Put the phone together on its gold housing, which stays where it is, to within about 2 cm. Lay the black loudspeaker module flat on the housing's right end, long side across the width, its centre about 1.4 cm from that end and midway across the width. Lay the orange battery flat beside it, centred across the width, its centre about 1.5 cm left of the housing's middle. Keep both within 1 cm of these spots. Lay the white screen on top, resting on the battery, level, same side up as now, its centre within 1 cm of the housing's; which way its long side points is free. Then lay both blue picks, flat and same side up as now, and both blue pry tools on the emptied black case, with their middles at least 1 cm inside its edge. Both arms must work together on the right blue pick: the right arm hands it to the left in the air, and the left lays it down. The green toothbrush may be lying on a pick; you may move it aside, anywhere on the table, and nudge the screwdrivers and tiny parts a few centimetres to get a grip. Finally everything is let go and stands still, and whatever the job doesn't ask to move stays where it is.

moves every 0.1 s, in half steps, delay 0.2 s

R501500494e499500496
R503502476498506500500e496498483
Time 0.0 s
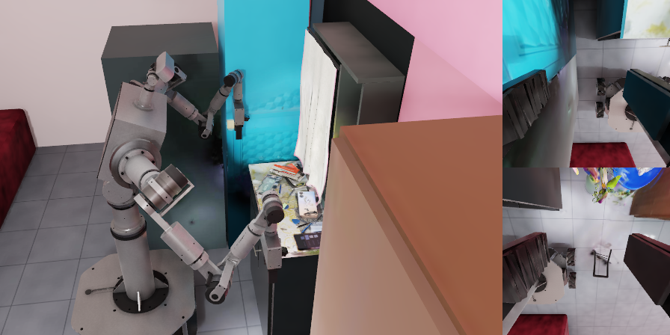C534 R518781519503600500515499401072e480763499 L485780739499600500512500401072e448763745

R505504454494512499500e491496466
R506504430490516499500e485492449
R508502406488520498500e479486434
R507498386486524496500e473480421
R505490369484528496500e469470410
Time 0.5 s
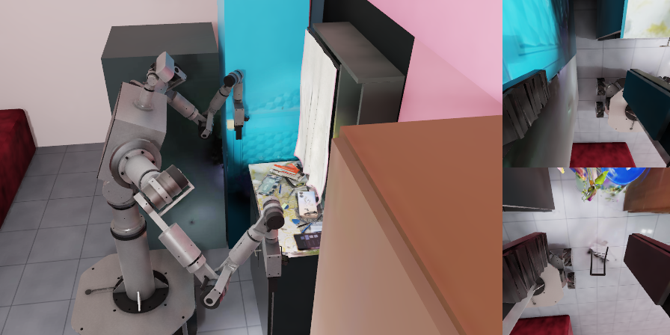C534 R519783505502600494504494400072e477760489 L485780739499600500512500401072e448763745

R503478353481530493500e466456400
R505462341477530491500e463442395
R508442335473528488500e465426396
R512420338470526485500e468410400
R519396345468524481500e473392407
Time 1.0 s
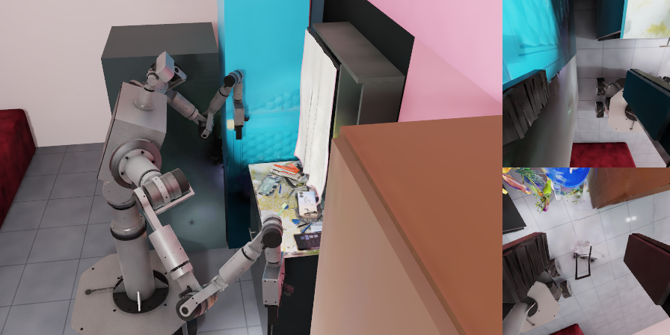C534 R521775467506597476477478405072e469747465 L485780739499600500512500401072e448763745

R531372361467518479500e482378418
R543354385467512479500e494364434
R561340416467504477500e505356452
R580332453467498475500e520352473
R597336498469490475500e535354495
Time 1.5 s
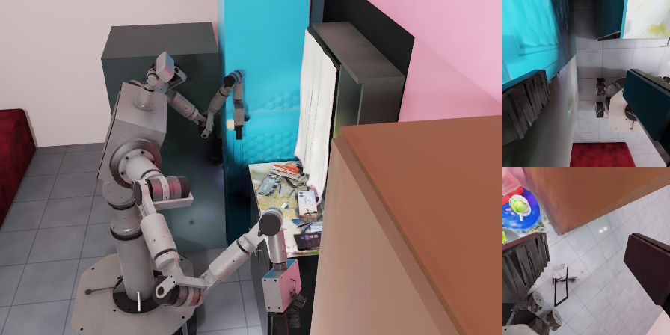C534 R529746436517586451459461418072e465720447 L485780739499600500512500401072e448763745

R615348545471482476500e552360520
R626372591477476480500e567372542
R634406635482468485500e580390562
R634446675489464490500e589414582
R623486706497460495500e595440597
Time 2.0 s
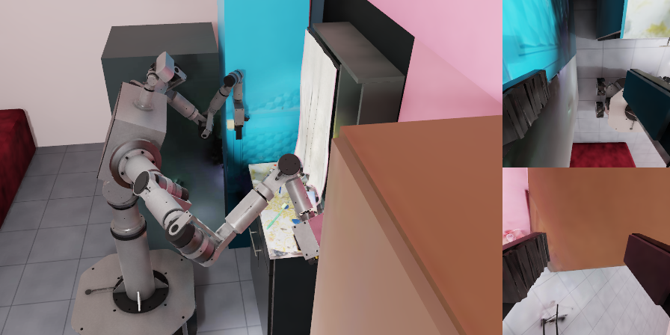C534 R558708446542566438460452422072e477685451 L485780739499600500512500401072e448763745

R607532732502458500500e595468607
R583574747507460507500e594494615
R553610756512460514500e588518618
R521638754519462519500e578540617
R488654743523466524500e565558611
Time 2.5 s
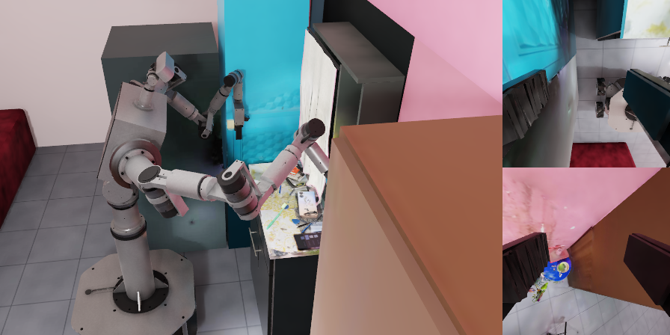C534 R586714503561567459490455411072e501675476 L485780739499600500512500401072e448763745

R458662728524472528500e553572607
R435662711526476532500e540580601
R415654690526480532500e527584589
R403640666524486532500e515584579
R398624643522490531500e506580568
